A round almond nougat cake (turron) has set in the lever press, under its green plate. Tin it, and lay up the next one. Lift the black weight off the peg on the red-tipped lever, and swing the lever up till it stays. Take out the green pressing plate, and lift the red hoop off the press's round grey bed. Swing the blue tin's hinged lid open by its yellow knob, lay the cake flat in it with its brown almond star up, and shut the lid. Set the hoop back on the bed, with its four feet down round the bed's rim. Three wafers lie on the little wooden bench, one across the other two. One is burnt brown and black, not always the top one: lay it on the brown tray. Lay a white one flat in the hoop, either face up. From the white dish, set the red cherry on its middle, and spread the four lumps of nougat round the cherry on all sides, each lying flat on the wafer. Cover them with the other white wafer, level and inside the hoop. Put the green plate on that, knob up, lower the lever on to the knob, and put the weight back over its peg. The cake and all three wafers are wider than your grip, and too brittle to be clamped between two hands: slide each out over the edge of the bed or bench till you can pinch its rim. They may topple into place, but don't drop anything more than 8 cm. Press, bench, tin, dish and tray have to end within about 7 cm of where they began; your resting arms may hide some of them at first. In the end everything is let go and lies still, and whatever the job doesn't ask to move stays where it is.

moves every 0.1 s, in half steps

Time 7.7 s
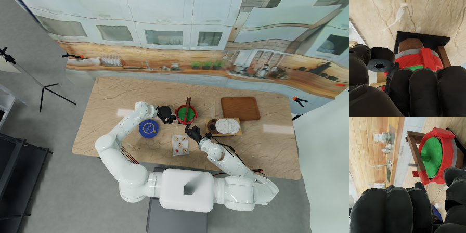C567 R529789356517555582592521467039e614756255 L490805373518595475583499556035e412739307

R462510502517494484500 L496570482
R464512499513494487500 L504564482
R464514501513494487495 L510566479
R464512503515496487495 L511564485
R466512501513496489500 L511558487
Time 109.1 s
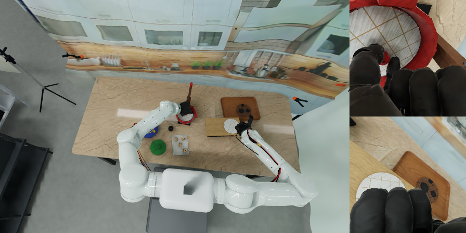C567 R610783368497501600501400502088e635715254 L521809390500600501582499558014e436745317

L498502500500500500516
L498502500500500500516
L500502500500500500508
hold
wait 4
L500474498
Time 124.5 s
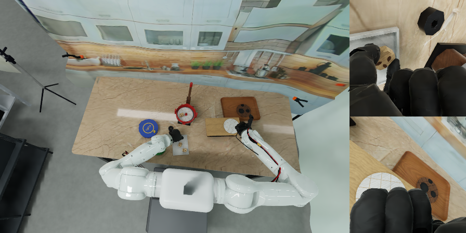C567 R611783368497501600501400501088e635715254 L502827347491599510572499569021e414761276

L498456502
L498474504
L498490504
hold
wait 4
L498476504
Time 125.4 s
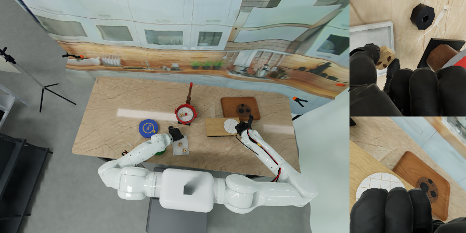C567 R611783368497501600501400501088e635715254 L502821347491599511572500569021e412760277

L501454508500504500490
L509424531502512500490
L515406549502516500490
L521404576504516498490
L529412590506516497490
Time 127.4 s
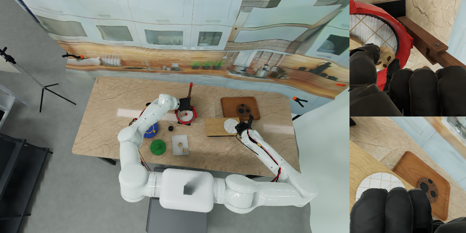C567 R611783368497501600501400501088e635715254 L518802395496599514592499539021e439743320

L505524512
L507518509500504500490
L507512505
L502512504
L502512500
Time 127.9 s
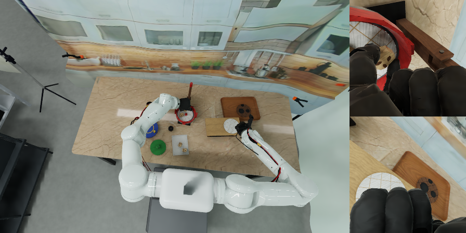C567 R611783368497501600501400501088e635715254 L519806397496599514593499537021e442741322

L502516498
L504518498
L504518496
L502512496
L502506498e500494504
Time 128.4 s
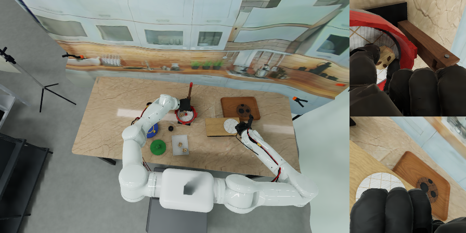C567 R611783368497501600501400501088e635715254 L519808398496599514593499537021e443742322

L502504498e498492504
hold
hold
hold
hold
hold
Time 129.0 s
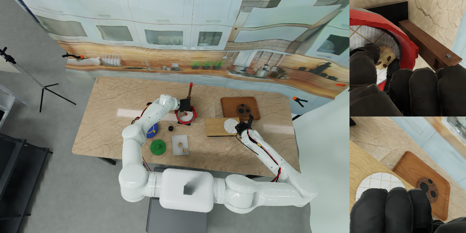C567 R611783368497501600501400501088e635715254 L519809397496599514593499537021e443741322

L500500500500500500514
L500502500500500500513
L500500500500500500507
hold
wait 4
L500474498
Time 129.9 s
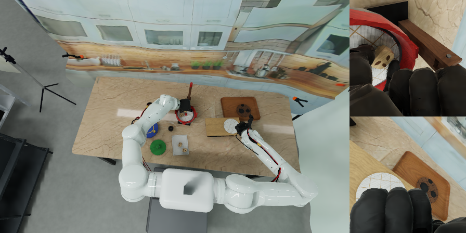C567 R611783368497501600501400501088e635715254 L519808397495599514593499537028e442741322

L500446498
L497428470496508498500
L490428439492518499500
L487456427494518499500
L485482431494516499500e447484489
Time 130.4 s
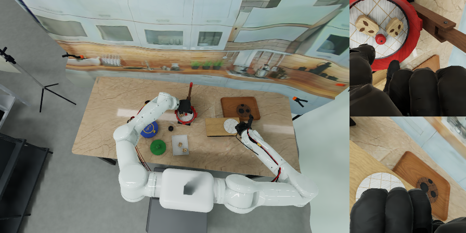C567 R611783368497501600501400501088e635715254 L518794385498600508596500527028e432738320

L487500427492516499500e453480491
L486500455496510500500
L490506455496510500500
L490512439492514499500
L491520425490518499500e471486491
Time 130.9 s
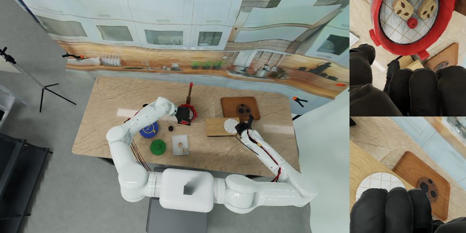C567 R611783368497501600501400501089e635715254 L515796369499600502599500515028e424736318

L491516451494510501500e478480498
L490518457496510500500
L491524447494514499500
L489534433492516499500
L491526451494512501500e490488499
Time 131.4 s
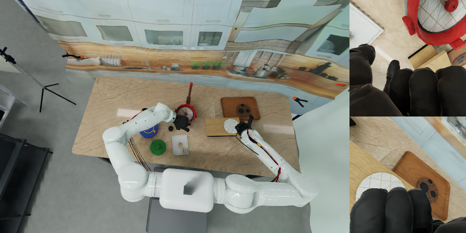C567 R611783368497501600501400501089e635715254 L513801356500600497600500503028e420735316

L492528455494510501505e494486503
L491534453494514501505
L490544441492516501500
L494532458492510499500
L497534464494510499500
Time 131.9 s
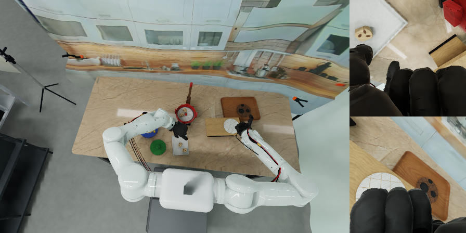C567 R611783368497501600501400501089e635715254 L511809345499600492600500492032e419734316

L497538470494510499500e513498509
L499538466492510501500e515498511
L496530476496508502500
L500522482498506500500
L501516486498504498500
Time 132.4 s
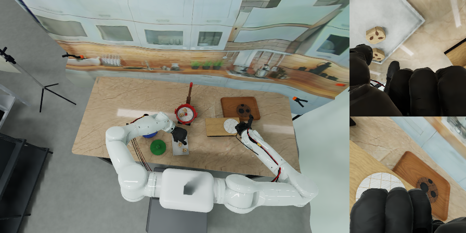C567 R611783368497501600501400501089e635715254 L511816339499599488599500486032e422735317

L501516490
L501518492498502500500
L501518492e513496509
L501516492498504500500e511494509
L500514496
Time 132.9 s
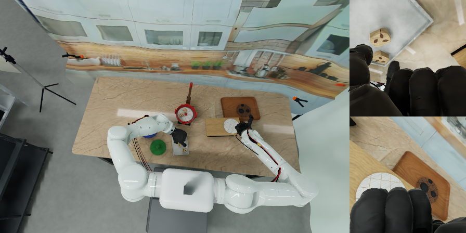C567 R611783368497501600501400501089e635715254 L510820337498599487599500484032e423735318

L502512498
L502508498
L502506496
L502502498
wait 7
L500516500
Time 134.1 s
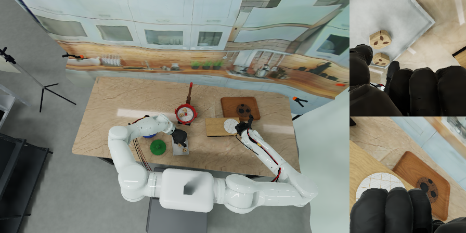C567 R611783368497501600501400501089e635715254 L511822337498599487599499483032e424736318

L498530500
L498538496
L500538498
L500528498
L500518498
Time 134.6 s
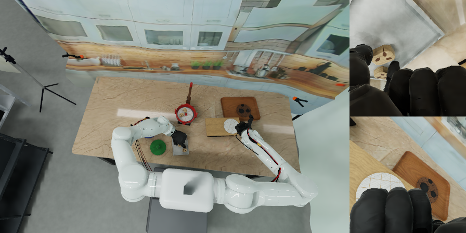C567 R611783368497501600501400501089e635715254 L510829337498599487599499483032e428739318

L500508500500500500476
L500504500500500500476
L500500500502500500491
L500500500502500500491
L498502498500500500491
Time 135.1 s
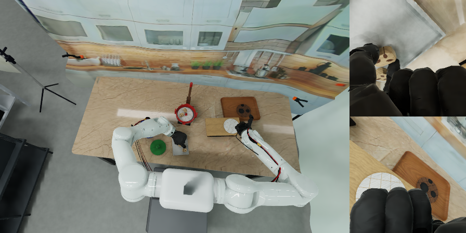C567 R611783368497501600501400501089e635715254 L511830336499599487599499483022e428739318

L498502500
hold
L498482500
L498462500
L502450504
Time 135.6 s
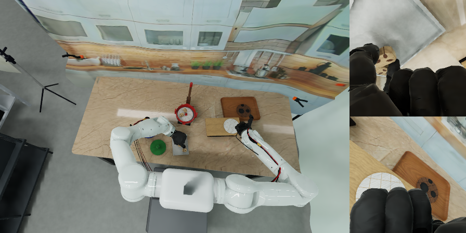C567 R611783368497501600501400501089e635715254 L510826336498599487599500483022e426738318

L503452508
L503472506
L503488506
L502494502
L502494502
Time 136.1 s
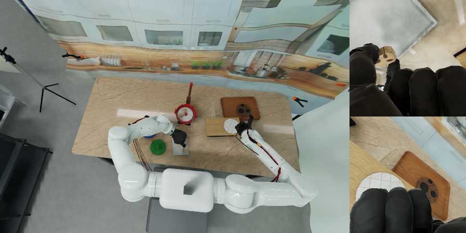C567 R611783368497501600501400501089e635715254 L510822336498599487599500483022e424736318

L502496504
L500496504
L500498502
hold
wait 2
L503478510500494500490
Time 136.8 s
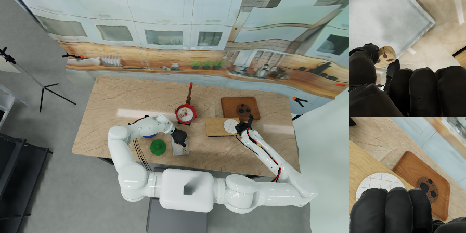C567 R611783368497501600501400501089e635715254 L510822337499599487599499483022e424735318

L506456520500490500490
L513436549502482500490
L517426573502474500490
L523428590502470500490
L523434596502470500490
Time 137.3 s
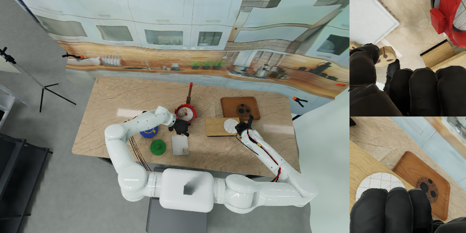C567 R611783368497501600501400501089e635715254 L514805352501599486600499505022e422731319

L522452586502476502490
L521466572502480502490e524478522
L521472566502480500490e526480522
L508484545502488502490
L511498547500488502490
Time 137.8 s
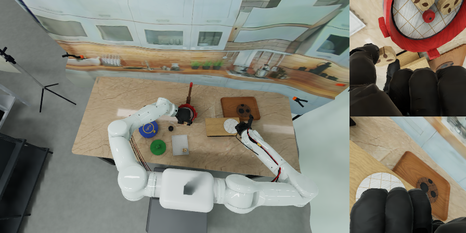C567 R611783368497501600501400501089e635715254 L519798368503599487598499522022e427727323

L518504561500484502490
L521504566502482500490
L514502545502488500490
L508520525500490500490
L505534514500492500490
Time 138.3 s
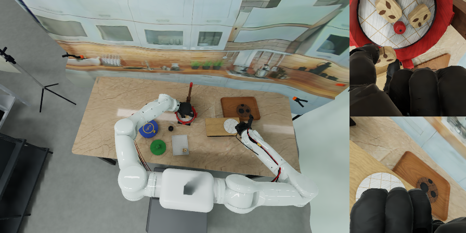C567 R611783368497501600501400501089e635715254 L522799380505599489594499533022e435729326

L505538508498494500490
L502532504498496502490
L502526504498496502490
L502518502
L500518498
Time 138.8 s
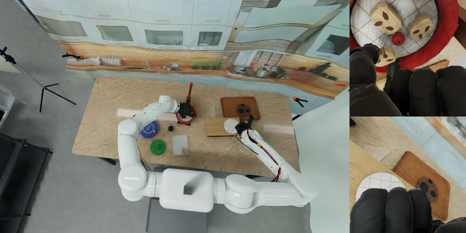C567 R611783368497501600501400501089e635715254 L522805382505599488593500536022e438731326

L500520496
L500522496e506498503
L500520496e508498503
L498516500
L500510500
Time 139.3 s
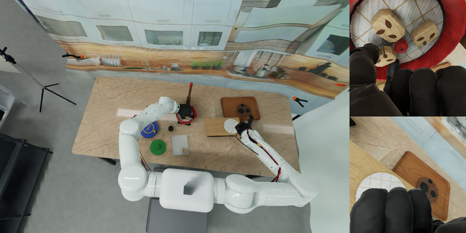C567 R611783368497501600501400501089e635715254 L522808382505599488593500536022e439732326

L502506498
L500506496
L500506496
L500506496
L500504498
hold
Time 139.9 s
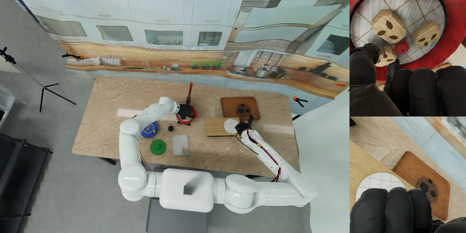C567 R611783368497501600501400501089e635715254 L523809381505599488593500536022e440732326

hold
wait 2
L500500500500500500514
L500500500500500500512
L500500500500500500506
hold
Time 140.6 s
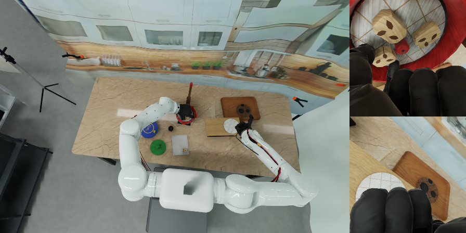C567 R611783368497501600501400501089e635715254 L522809381505599488593500536028e440732326

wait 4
L500476500
L500452500
L498436482502488498500
L494436460502476498500
L490456437502472498500
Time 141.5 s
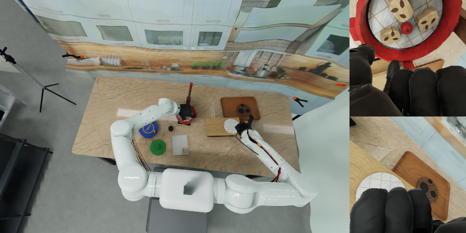C567 R611783368497501600501400501089e635715254 L523799377506599488589500545028e429729324

L491476427500472500500
L494492440498482500500
L494496442500480498500
L492500436500470498500
L494502438498480498500
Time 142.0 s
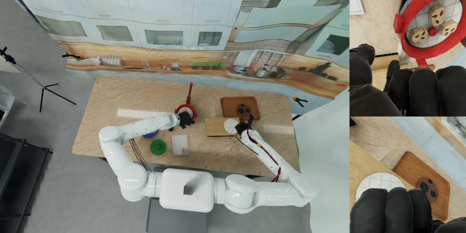C567 R611783368497501600501400501089e635715254 L521796363509599492575499566028e416730315

L496506438498482500500
L494512434500472500500
L496512438498480498500e483526471
L494518438496482500500e487530471
L494520438498472500500
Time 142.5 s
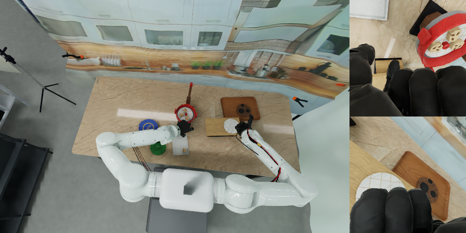C567 R611783368497501600501400501089e635715254 L519799348510599494558498581028e411735309

L498518442496480498500
L498524440496480498500
L494530440500472500500
L500530440496482500500
L503536443496482498505
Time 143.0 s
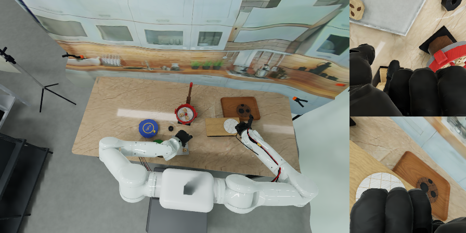C567 R611783368497501600501400501089e635715254 L518805336512599497540498592029e412743304

L500540454500474498505
L501542448494482501500
L502538464496486500500e515548464
L500534480500484500500e514552454
L498538476494484501500
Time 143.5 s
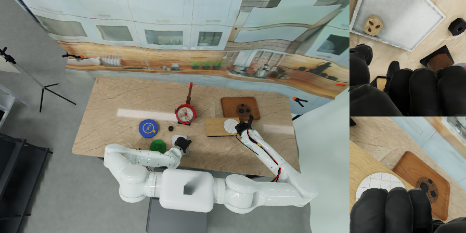C567 R611783368497501600501400501089e635715254 L518814328513599498524499597032e417753298

L500530482496488500500
L501520492500490498500e509530465
L501518492498494500500e504530457
L497520492496494500500
L500516496
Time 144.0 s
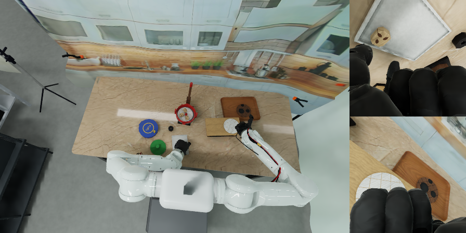C567 R611783368497501600501400501089e635715254 L518819326513599498518500598032e419759291

L500514498
L500514500500496500500e504522457
L500508500e502522460
L497508494
hold
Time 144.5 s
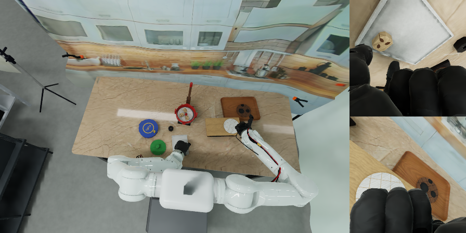C567 R611783368497501600501400501089e635715254 L518822326513599498516500599032e419762286

hold
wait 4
L502514502500502500500
L504530502
L500538500e509518469
L500540498e508520461
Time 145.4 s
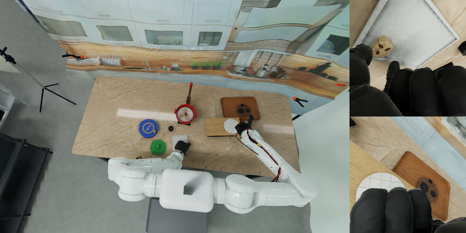C567 R611783368497501600501400501089e635715254 L518827326513599499517499599032e420763283

L500532496
L500520498
L502506500500502500476
L500504498500502500476e501504488
L498502498500500500491e501504488
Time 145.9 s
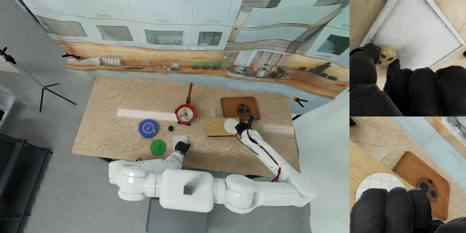C567 R611783368497501600501400501089e635715254 L518830326513599499518499598021e421765280

L498502498500498500492
L500502498498500500492
hold
hold
L500482500
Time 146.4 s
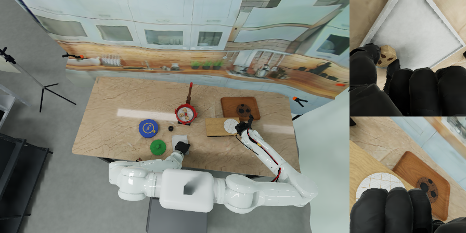C567 R611783368497501600501400501089e635715254 L518830326513599498517500599021e421765279

L500464500
L502452504
L500454504e495500486
L500470504e498504484
L500490500
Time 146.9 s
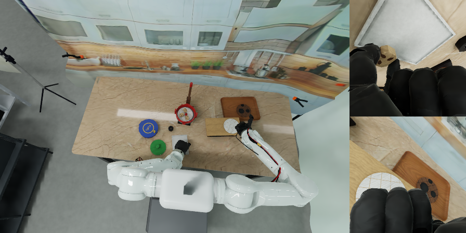C567 R611783368497501600501400501089e635715254 L518822326513599497518500598021e420765278

hold
hold
L500496504
L500496504
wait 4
L501480508502498500490
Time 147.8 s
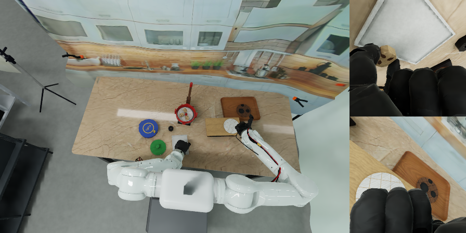C567 R611783368497501600501400501089e635715254 L518821326513599498517500599021e420765279

L502458516502496500490
L508436543500490500490
L512424565500484500490e533512525
L520420586504482498490e547516530
L523428590502482496490
